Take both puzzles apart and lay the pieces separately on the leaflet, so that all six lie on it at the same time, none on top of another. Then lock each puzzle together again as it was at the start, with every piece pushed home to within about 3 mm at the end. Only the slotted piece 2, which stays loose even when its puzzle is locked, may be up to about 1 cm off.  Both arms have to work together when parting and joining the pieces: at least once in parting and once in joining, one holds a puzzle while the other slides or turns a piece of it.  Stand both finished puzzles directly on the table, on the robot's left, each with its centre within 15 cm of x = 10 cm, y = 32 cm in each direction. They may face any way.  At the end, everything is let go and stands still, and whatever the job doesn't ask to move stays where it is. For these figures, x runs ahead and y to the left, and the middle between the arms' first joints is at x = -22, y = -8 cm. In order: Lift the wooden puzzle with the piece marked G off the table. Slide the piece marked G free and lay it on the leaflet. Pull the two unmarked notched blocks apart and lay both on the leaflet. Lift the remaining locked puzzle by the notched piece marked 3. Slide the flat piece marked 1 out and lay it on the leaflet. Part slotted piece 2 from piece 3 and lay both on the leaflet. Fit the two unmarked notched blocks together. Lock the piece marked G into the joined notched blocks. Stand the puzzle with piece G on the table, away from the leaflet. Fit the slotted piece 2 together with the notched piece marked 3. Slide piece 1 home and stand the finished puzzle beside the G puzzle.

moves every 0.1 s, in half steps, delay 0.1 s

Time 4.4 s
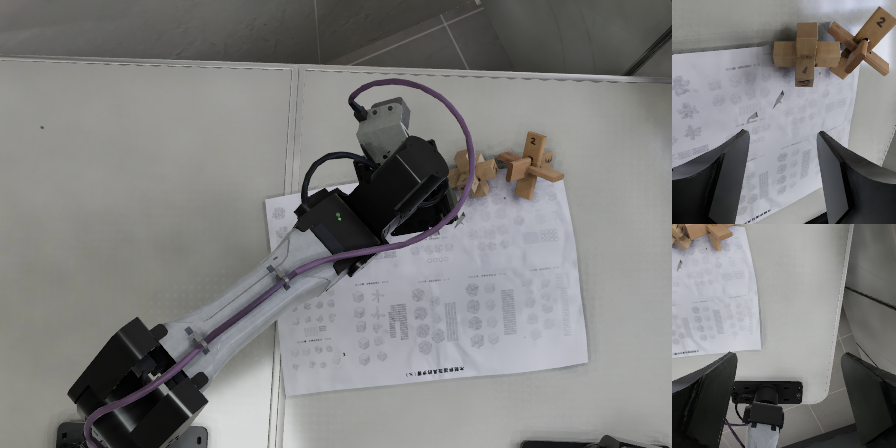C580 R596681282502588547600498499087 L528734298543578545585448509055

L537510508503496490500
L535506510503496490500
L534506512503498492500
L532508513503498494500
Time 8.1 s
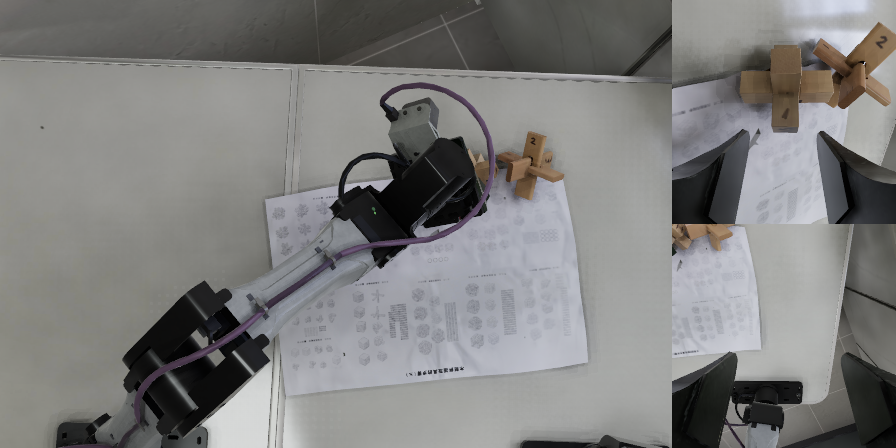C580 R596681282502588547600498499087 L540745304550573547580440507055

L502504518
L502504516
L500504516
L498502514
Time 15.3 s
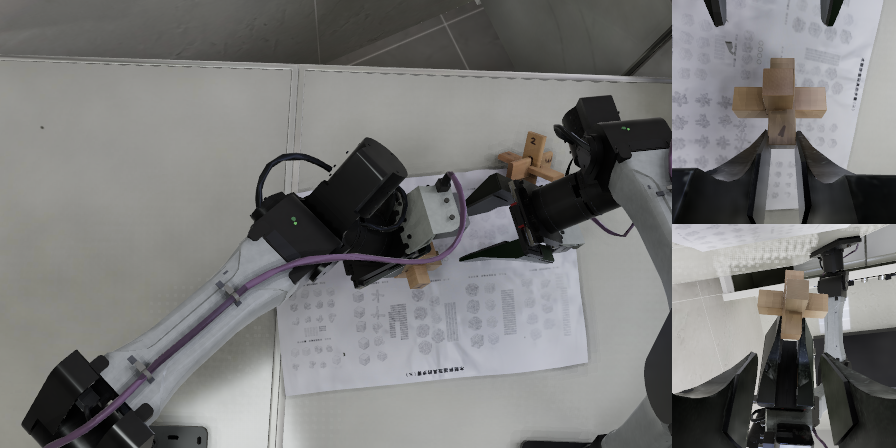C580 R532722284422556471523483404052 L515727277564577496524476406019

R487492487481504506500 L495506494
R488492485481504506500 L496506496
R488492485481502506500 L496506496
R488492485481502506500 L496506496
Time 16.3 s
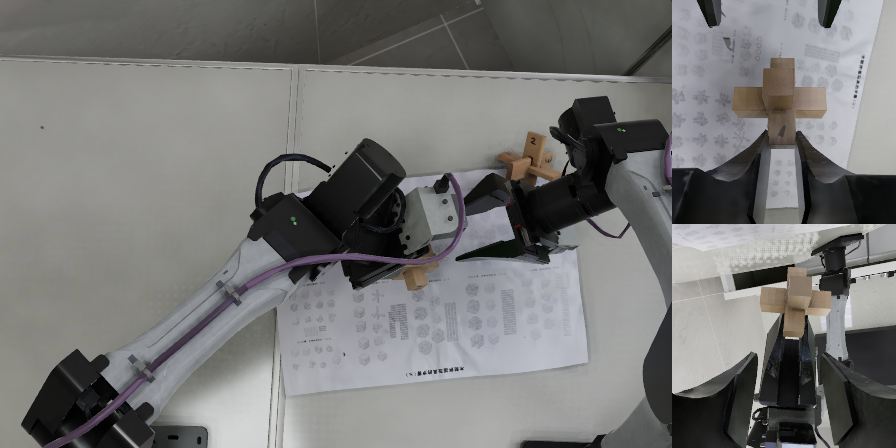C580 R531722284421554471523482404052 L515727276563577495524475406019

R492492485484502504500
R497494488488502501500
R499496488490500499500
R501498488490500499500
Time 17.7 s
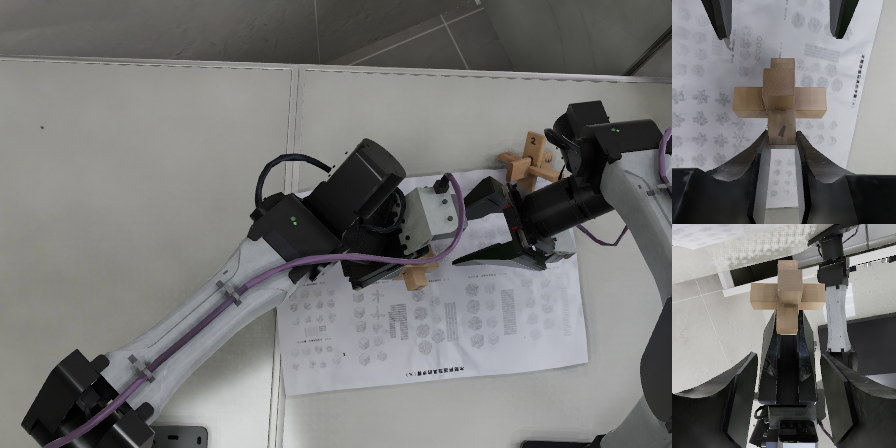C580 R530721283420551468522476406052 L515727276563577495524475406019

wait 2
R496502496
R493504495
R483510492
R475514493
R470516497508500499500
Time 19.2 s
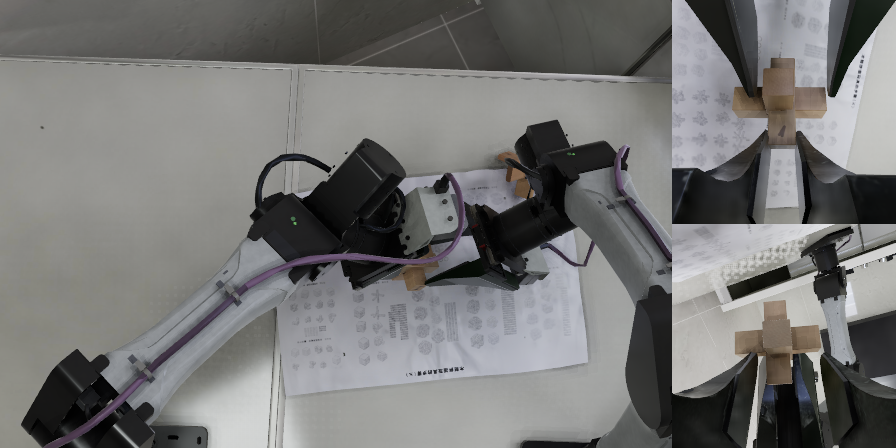C580 R523728277423551463522467408052 L515727276563577495524475406019

R489486511519502506500
R491484511519500506500
R493482513519500504500
R495480513519500504500 L502498504
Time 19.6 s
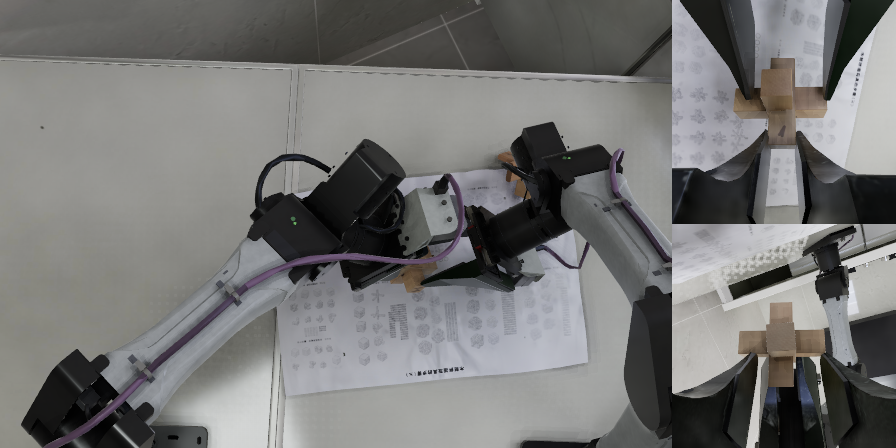C580 R522729277422551463522467408052 L514728276563578495524475406019

R495480513519500504500 L502498504
R495480513519500504500 L504498504
R495480513519500504500 L504498504
R495480513519500504500 L504498504
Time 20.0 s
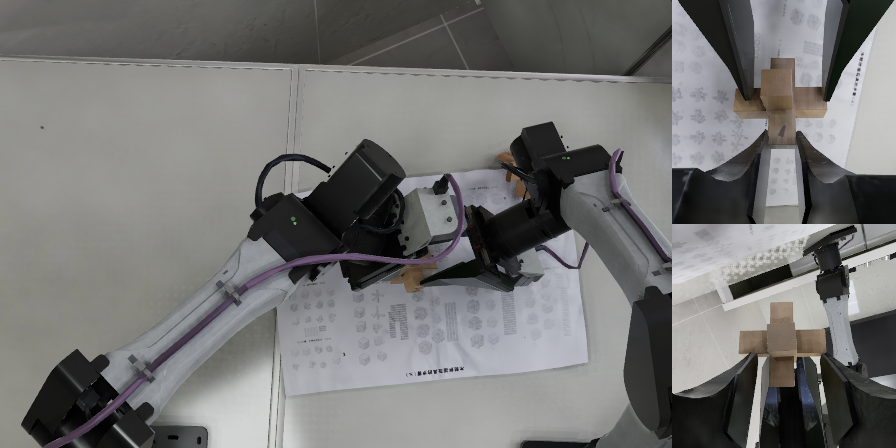C580 R522729277422551463522467408052 L514728276562578495524475406019

R497480512519500504500 L502498504
R497480512521498504500 L502498504
R497480512521498504500 L502498504
R497480512521498504500 L504498504
R497480512521498504500 L504498504
R497480512521498504500 L502498504
R497482510519498504500 L502498504
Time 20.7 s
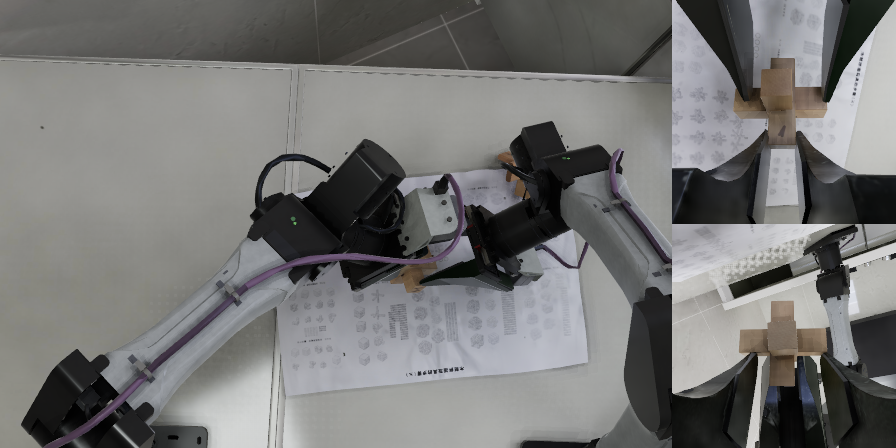C580 R521728277422551464522469407052 L514728276562578495524475406019

R499488510514500502500 L504498504
R499496506508500501500 L504498504
R499500506 L502498504
L502498504
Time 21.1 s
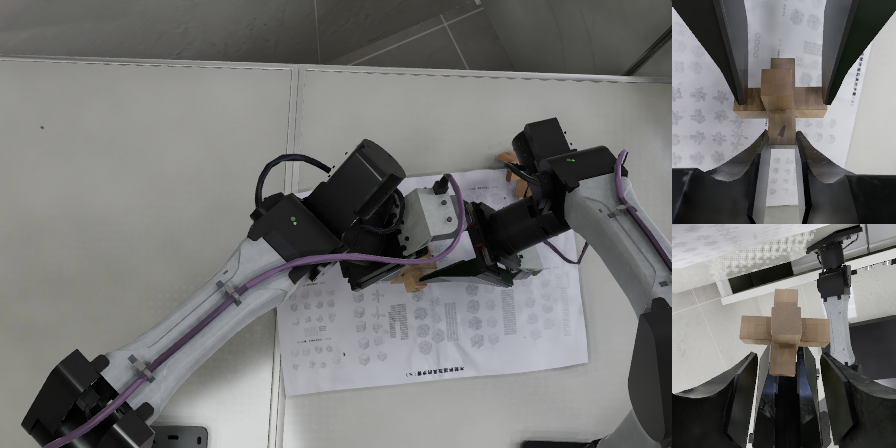C580 R521727278421551467522474406052 L514728276562578495524475406019

L502498504
L504498504
L504498504
R500500502504500500460 L504498504
R500500502502500500460 L502498504
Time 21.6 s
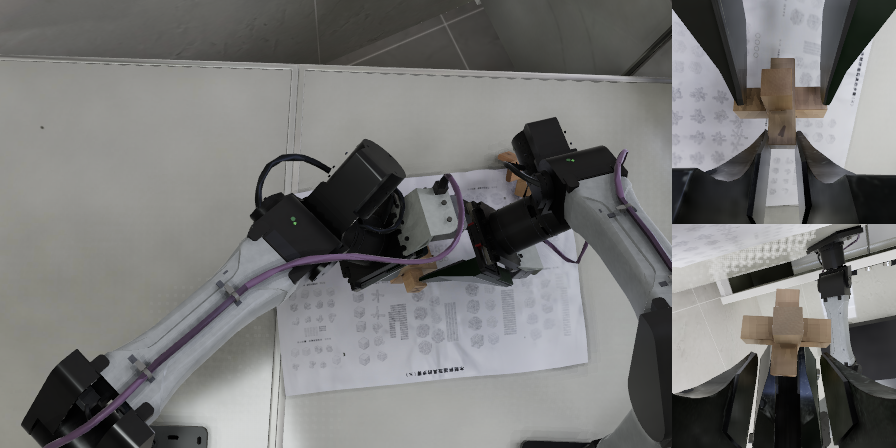C580 R521727278421552467523475406036 L514728276562578495524475406019

R500500502502500500464 L502498504
R502500500502500498481 L502498504
R502500500502500498482 L504498504
R502500500500500498482 L502498504
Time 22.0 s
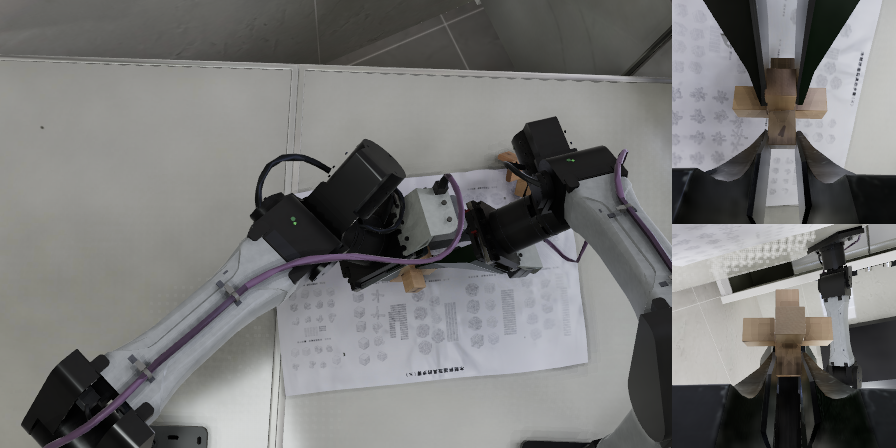C580 R521727279421552467523475406019 L514728276563578495524475406019

L502498504498498498490
L502498502494496499490
L502498502486490498490
L502500502475486497490
L502500502465480496490
L502502502457476497490
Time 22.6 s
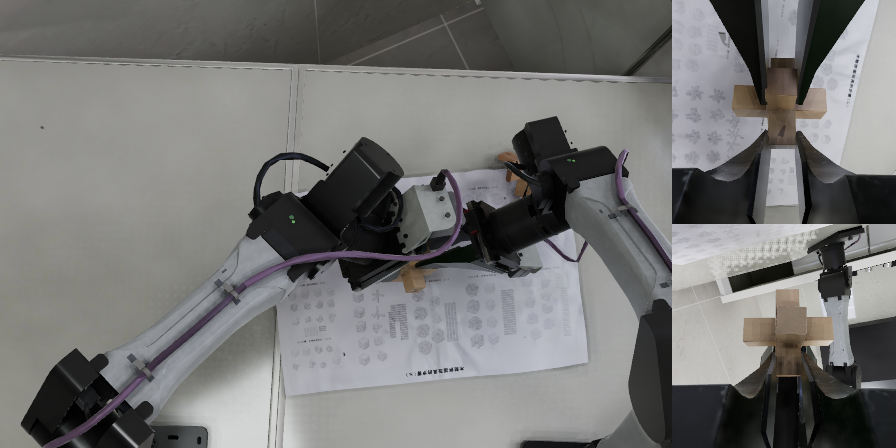C580 R521726279421552468523476406019 L514727276564576493527468409019

L504502502451474497490
L504500500449472498490
L504500500449472498490
L504498498447472498490
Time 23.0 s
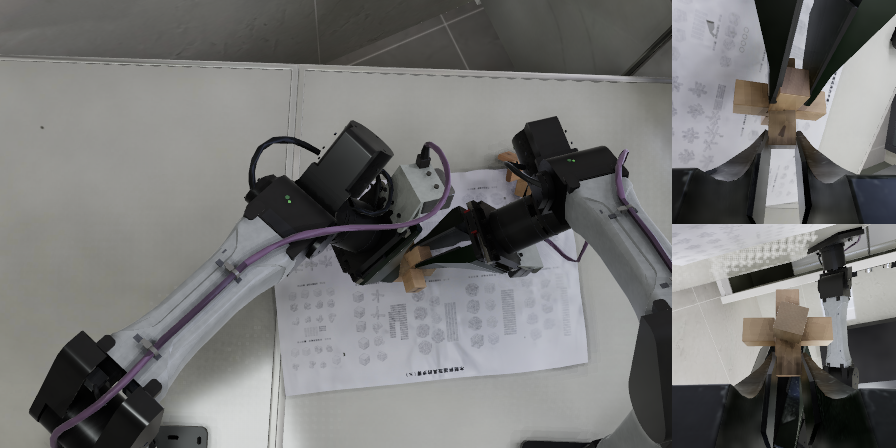C580 R521727279421552468523476406019 L514728275567573485537450422019

L504498498447472498490
L504498498447472498490
L504496498447470498490
L504496498445470496490
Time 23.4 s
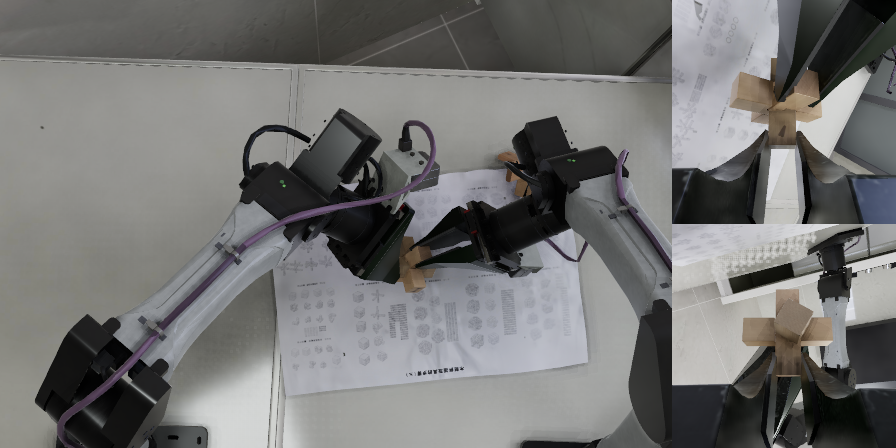C580 R521727279421552468523476406019 L514727275570568479546435440019

L504496500445470496490
L504498498445472494490
R502504498 L506500497445472494490
R502506498 L506500499445472494490
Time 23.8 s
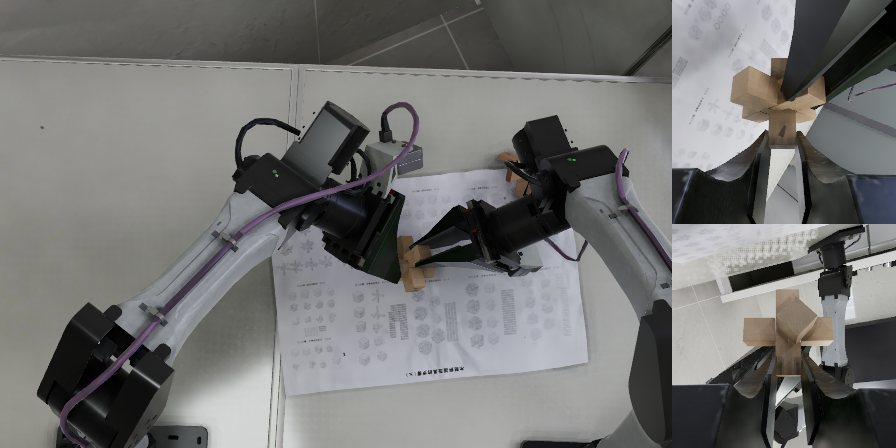C580 R521726279421552468523476406019 L514726274574563474552423462019

R502506498 L506500501445470494490
R502506500 L506500501445470494490
R502506500 L506500503445470492490
R500506500 L506498503445472494490
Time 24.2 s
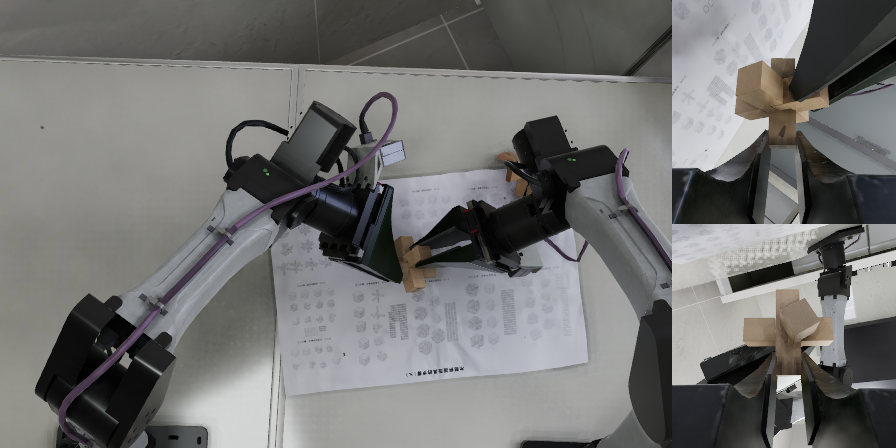C580 R521726279421552468523475406019 L515726274579555472554417488019

R500504500 L506496503445472494490
L507496505447472494490
L507496505449472494490
L505494508453474493490
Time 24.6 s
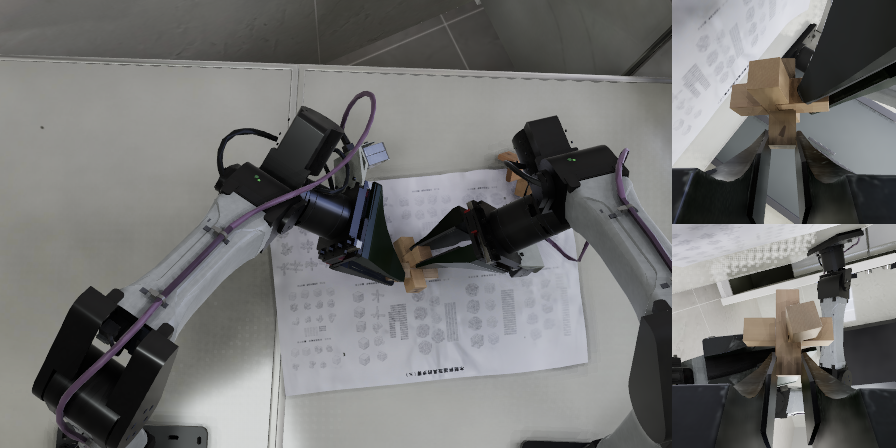C580 R521727279422553467523475406019 L515726273583547471553416516019

L505490509461478494490
L503490510469482495490
R498496500 L503490508480488498490
R498496500 L503490508488492497490
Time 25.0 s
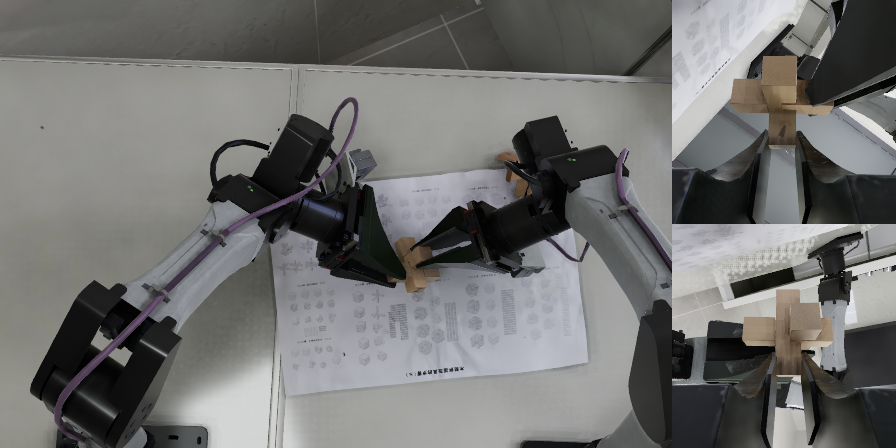C580 R522727279422554467522474406019 L516726273587541471549420534019

R498496500 L501490508496494498490
R496496500 L501492506
R496496500 L501492506
R496496500 L501492506
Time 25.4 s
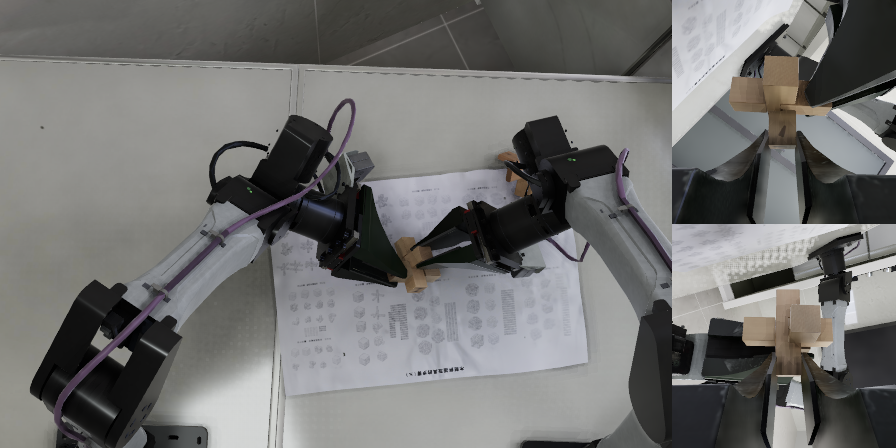C580 R522727279423554467522474406019 L516726274587540471549421537019

R496496500 L501494506
R496496500 L501494506
R496496500 L501494506
R498496500 L501494506
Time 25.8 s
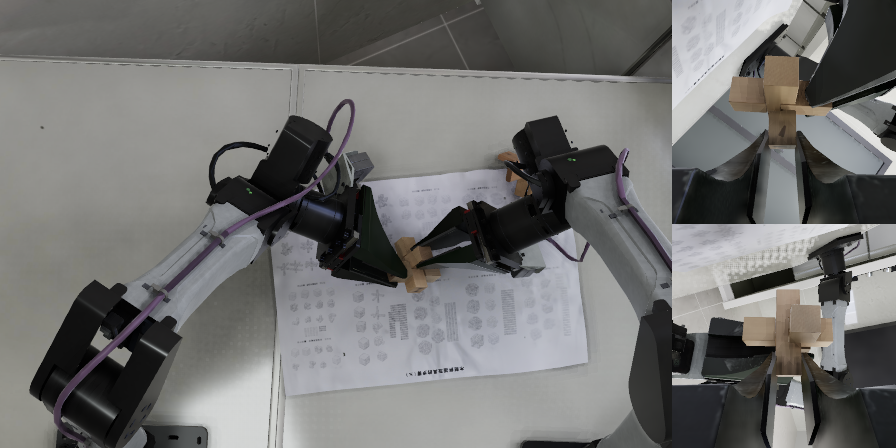C580 R522727279423554467522474406019 L516726273587540471549421538019

R496496500 L501494506
R498496500 L501494506
L501494506
L501496506
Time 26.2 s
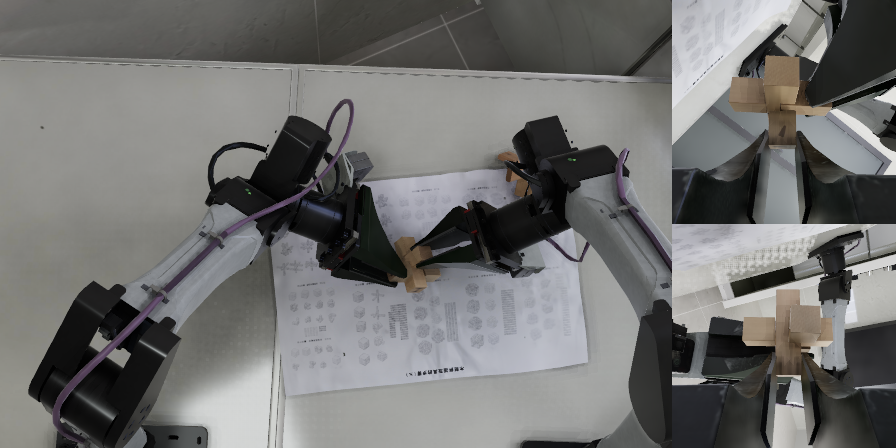C580 R521727279422554467522474406019 L516726274587540472548421538019

L501496506
L501496506
L501496506502500498530
L501496506502500498530
L500498504502500500525
R502506498
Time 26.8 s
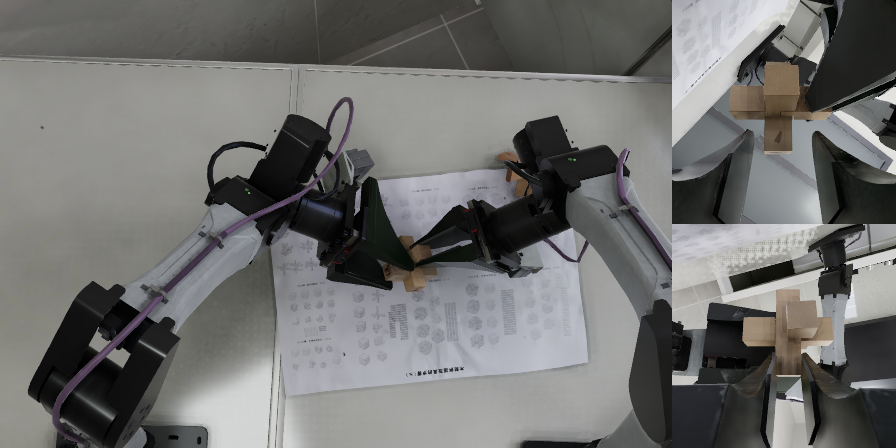C580 R521726279420551468522475406019 L516725274588539472547420536048

R502508498
R502510498
R502510498
R502508498 L492496503
R502510498 L485494506
R502508498502498496490 L469488509496498502500
R502508498 L455480511494498503500
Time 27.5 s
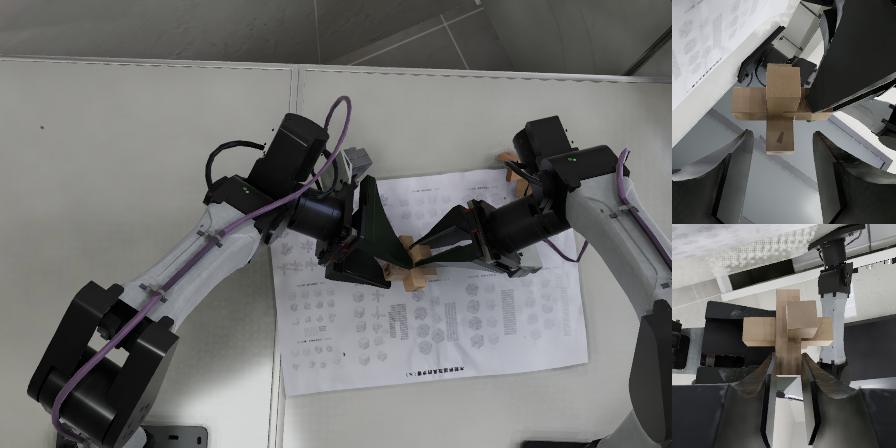C580 R521726279420551468522475406019 L515726275588540473547420537048

R496506498510494497490 L445472510485496506505
R492504497516490498490 L440468507477496507505
R485500496528482501490 L441470498465492510500
R480494498539476504490 L445476490455490513500
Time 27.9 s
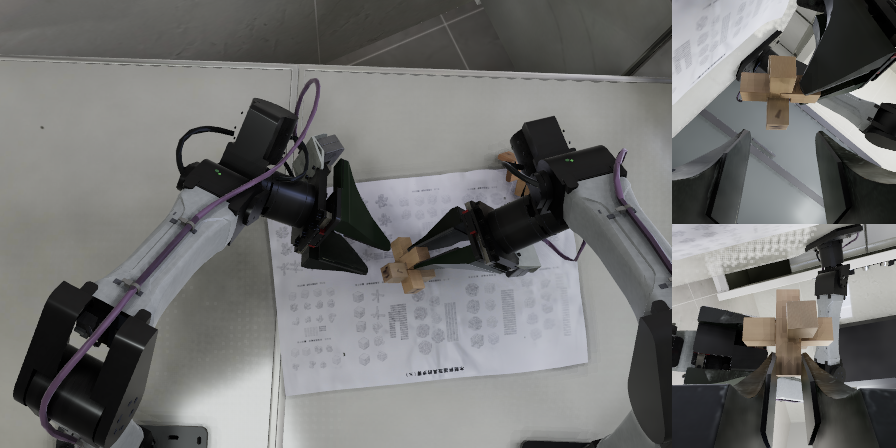C580 R520726278421551466526479406019 L506722280588541477547424545053

R476490503547472505490 L446476484447488516500
R475486509553472506490 L450472485445486514500
R475488509557470506490 L450470485443484514500
R477492509557470504490 L450468485441482513500
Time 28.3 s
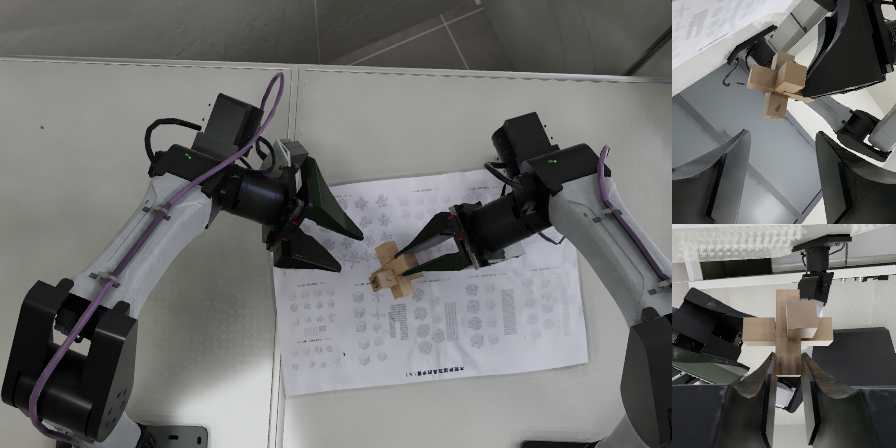C580 R515723276422552465539498408019 L498721281587543476548439563053

R477490511559470504490 L452464487439482513500
R477490511561470505490 L454462487437482511500
R477490511561470505490 L456460487435480509500
R477488511561470505490 L456460485433480509500
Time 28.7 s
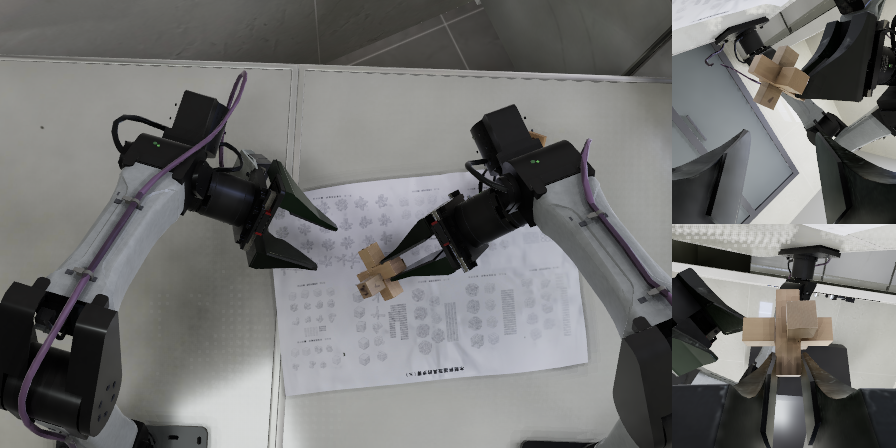C580 R511722275424555465552519417019 L491718282587542475543457579053

R475484513563470507490 L456460485430480508500
R475482515563472509490 L458458487430480508500
R475482515563472509490 L470462483436482505500
R474480517565472509490 L482468482438484503500
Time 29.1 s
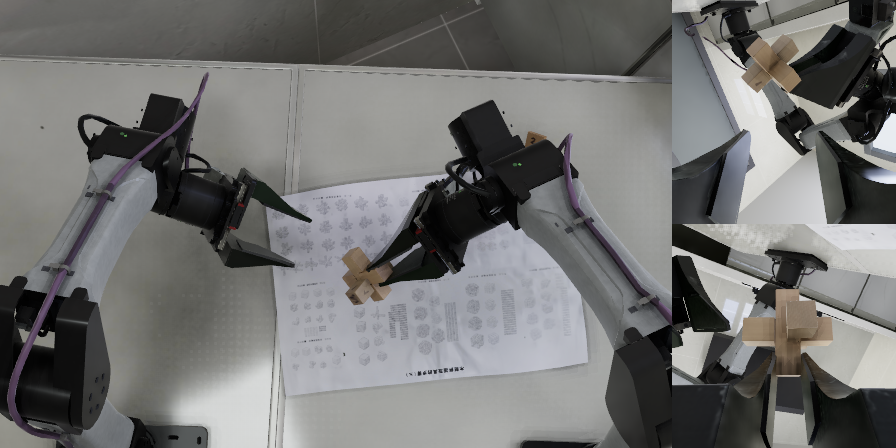C580 R507720274426557466562539432019 L484715282588540475535479591053

R474476519568472511490 L496476480450488502500
R474474519566472511490 L504480479458490501500
R482478520555480508490 L506486481466492500500
R484476522551484506490 L504488479470496499500
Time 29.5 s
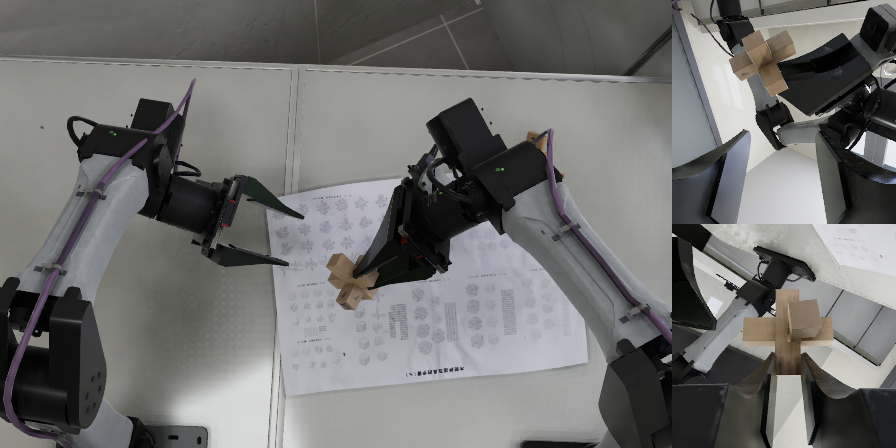C580 R503718273427559467567556451019 L483713282589538475531491595053

R484478522549486507490 L504492481476498499500
R482474522549486507490 L504494481478498498500
R485474524545490507490 L504494481478498498500
R485472524545490507490 L504494481480500498500
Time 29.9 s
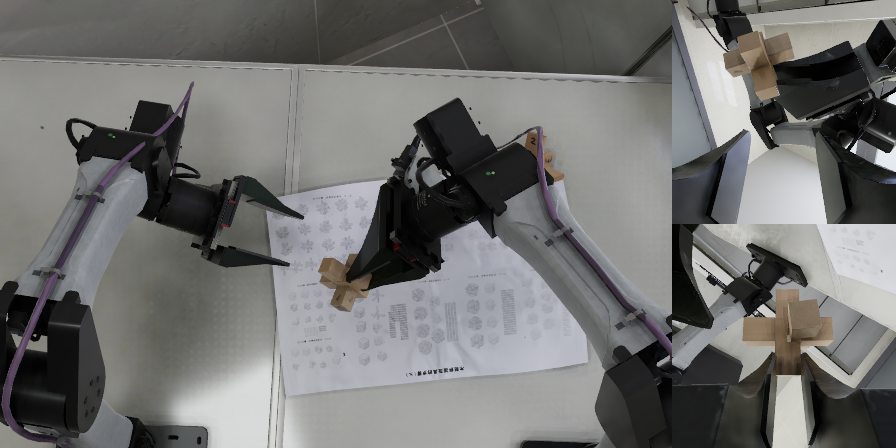C580 R501718272427561468569563463019 L483713282589538475530493595053

R485470526545490507490 L504494483482500498500
R485472526541492506490 L504494483482500498500
R487472526537496504490 L504494483482500498500
R491478525532498502490 L504494483482500498500
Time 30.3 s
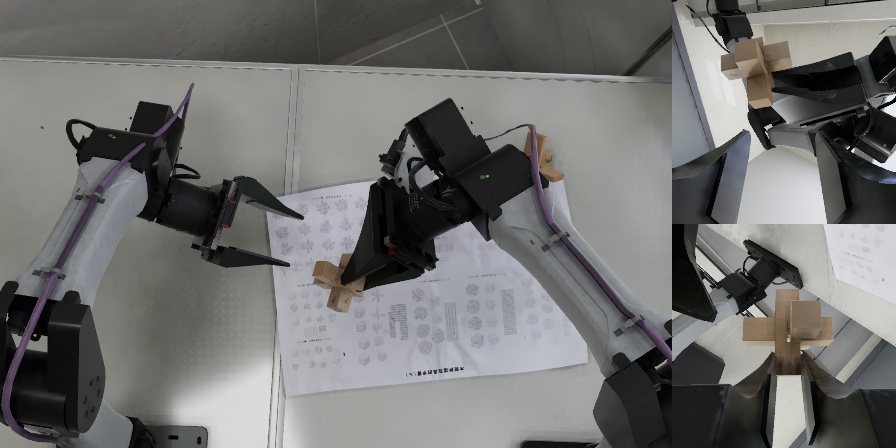C580 R499717272427561469569567472019 L483713282589538475530494595053

R495478527530500503490 L504494483482500498500
R495478527528502503490 L504494483482500498500
R495476527527502503490 L502494484482500500500
R495476527526502501490 L500496486484500500500
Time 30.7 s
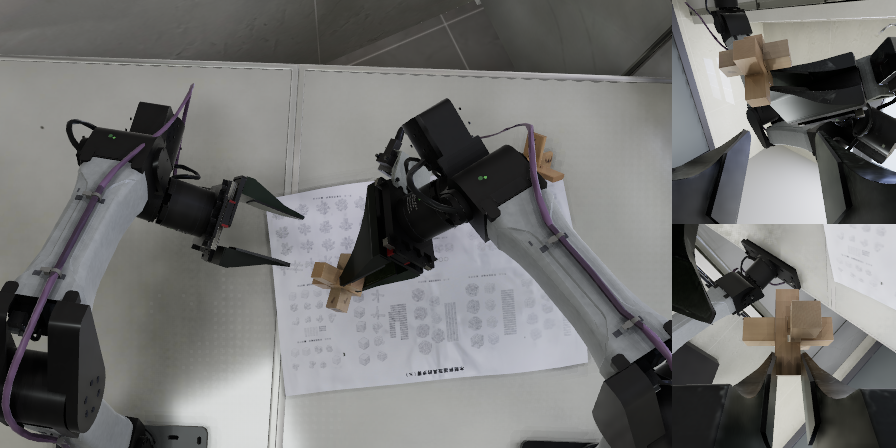C580 R499717272428561469569568474019 L483712281590536474529496596053

R495476527526502501490 L501498488488500501500
R495476527524504501490 L501500490490500501500
R495478525524504501490 L501500492490500501500
R495478525524504501490 L501498492492500501500
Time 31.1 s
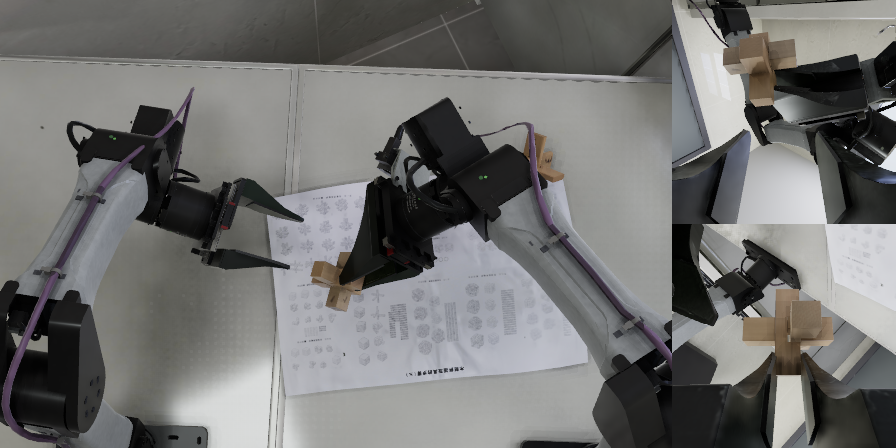C580 R499717272427561469569568475019 L483712281590536474529498596053

R495478525522504502490 L501498492492500501500
R495478525522504502490 L501498492494500501500
R496478523522504500490 L501498492494500501500
R496478523522504500490 L501498494
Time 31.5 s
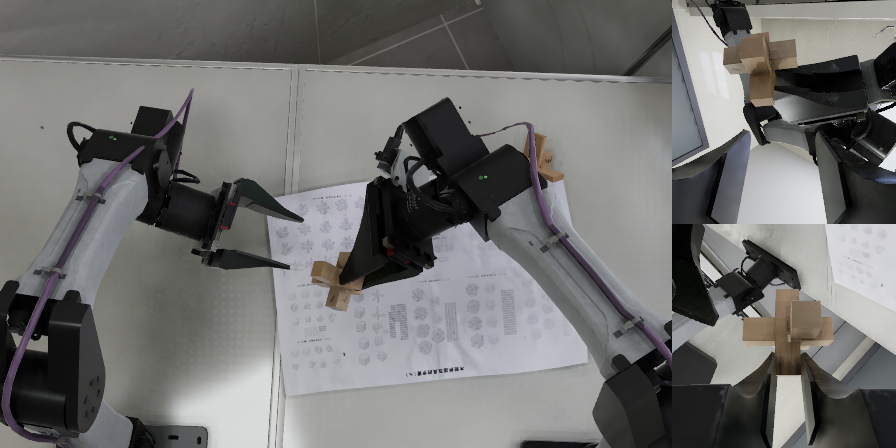C580 R499717272427561469568568475019 L483712281590535474528499596053

R497478525522504502490 L501498494
R495478525522504502490 L501498494
R495478525522504502490 L501498494
R497478525522504502490 L501498494
R497478525522504502490 L503500490
R497478525522504500490 L505502487494500501500
R496478523522504500490 L512508479490498501500
